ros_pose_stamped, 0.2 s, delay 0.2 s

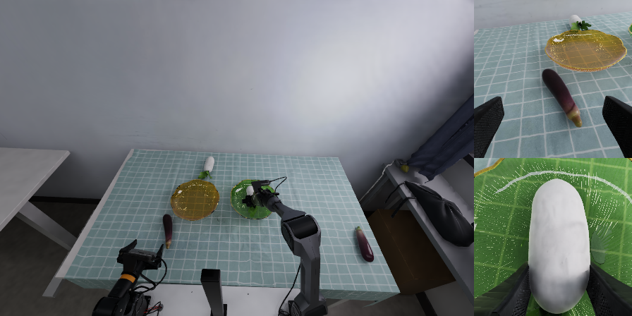R 463 -142 37, 48 10 -87, 19 -98 -1, 50. L 177 285 135, 93 -7 -36, -10 -99 -8, 100. Camera -110 -38 927, 70 -1 -71, 3 -100 3
right_pose: {position: {x: 0.4630, y: -0.1419, z: 0.0373}, orientation: {x: -0.963, y: -0.091, z: -0.252, w: 0.027}}
right_gripper: {position: 0.0500}
left_pose: {position: {x: 0.1765, y: 0.2852, z: 0.1346}, orientation: {x: -0.823, y: 0.066, z: -0.564, w: 0.004}}
left_gripper: {position: 0.0998}

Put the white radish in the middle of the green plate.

right_pose: {position: {x: 0.4601, y: -0.1438, z: 0.0301}, orientation: {x: -0.965, y: -0.092, z: -0.243, w: 0.023}}
right_gripper: {position: 0.0779}
